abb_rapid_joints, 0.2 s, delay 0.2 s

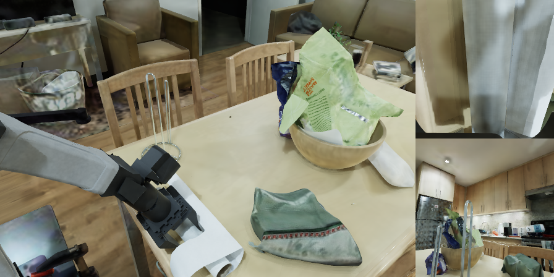R joints 7 92 44 -15 5 -83, 346 -15 35, 46 -3 -89, 89 0 46, 54. Camera 134 -363 603, 49 64 -59, 79 -61 0
MoveAbsJ [7.3,91.6,43.8,-15.0,5.2,-83.5], vmax, fine, tool0;
g_MoveTo 54.3;

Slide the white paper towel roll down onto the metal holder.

MoveAbsJ [7.2,93.3,46.5,-19.6,3.0,-83.9], vmax, fine, tool0;
g_MoveTo 53.8;
